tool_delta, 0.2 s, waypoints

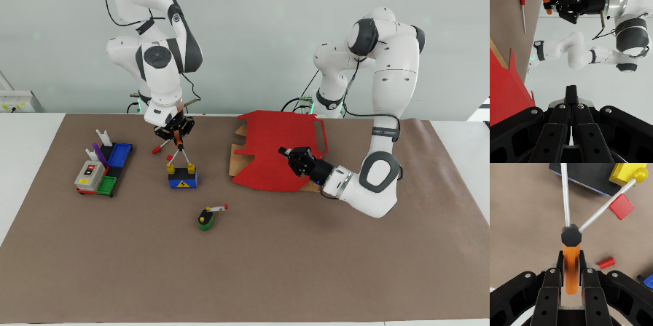R -200 772 670, 0 100 5, -92 2 -40, 18. L 151 703 579, -81 0 59, 0 -100 -1, 1. Camera 891, 3 80 60, 100 -4 0

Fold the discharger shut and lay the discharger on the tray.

R504499509501498500482 L500500500500500500501
